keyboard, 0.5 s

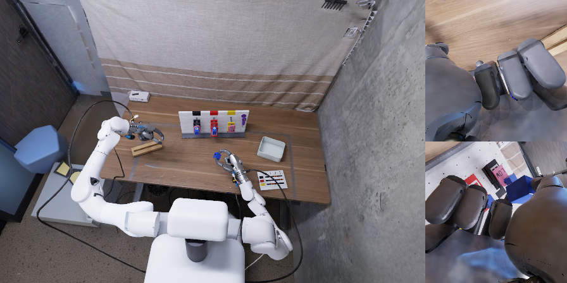R 51 1230 675, -94 7 34, -33 10 -94, 33, tips -23 -143 236, -20 -181 236, -4 -138 138, 19 -142 130, 32 -145 124. L -279 1128 715, 56 68 -47, -2 58 81, 52, tips -54 137 231, -52 198 232, -18 138 131, 4 142 127, 23 144 123. Camera 1394, 1 84 54, 100 -2 0

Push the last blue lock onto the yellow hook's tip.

R> d24 r9 w18 k13 e10 j13 x33 L> z2
